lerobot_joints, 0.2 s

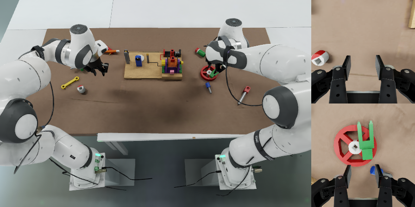R joints 11 -5 0 -134 1 129 61, 482 -313 95, -1 3 -100, -76 -65 -1, 46. L joints -38 -18 19 -142 10 127 -17, 438 344 125, 2 4 -100, -4 -100 -4, 45. Camera -179 1 1049, 42 2 -91, 0 -100 -2
{"right_j1.pos": 10.9, "right_j2.pos": -4.7, "right_j3.pos": -0.2, "right_j4.pos": -133.6, "right_j5.pos": 1.5, "right_j6.pos": 128.7, "right_j7.pos": 60.6, "right_grip.pos": 52, "left_j1.pos": -37.8, "left_j2.pos": -17.6, "left_j3.pos": 19.4, "left_j4.pos": -141.6, "left_j5.pos": 10.3, "left_j6.pos": 126.6, "left_j7.pos": -17.2, "left_grip.pos": 51}

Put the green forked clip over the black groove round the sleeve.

{"right_j1.pos": 10.5, "right_j2.pos": -5.6, "right_j3.pos": -0.6, "right_j4.pos": -135.7, "right_j5.pos": -0.4, "right_j6.pos": 130.6, "right_j7.pos": 58.4, "right_grip.pos": 52, "left_j1.pos": -38.0, "left_j2.pos": -20.0, "left_j3.pos": 20.2, "left_j4.pos": -141.0, "left_j5.pos": 7.5, "left_j6.pos": 123.8, "left_j7.pos": -16.5, "left_grip.pos": 51}
